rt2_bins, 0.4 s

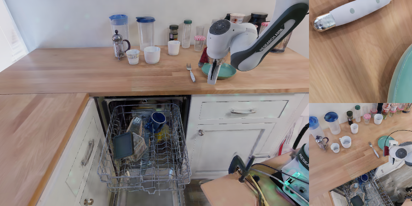R 523 14 24, 37 -38 -85, 60 -60 53, 17. Camera -136 579 470, 76 -26 -60, -34 -94 -2

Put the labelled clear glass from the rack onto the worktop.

0 125 131 134 128 128 128 201
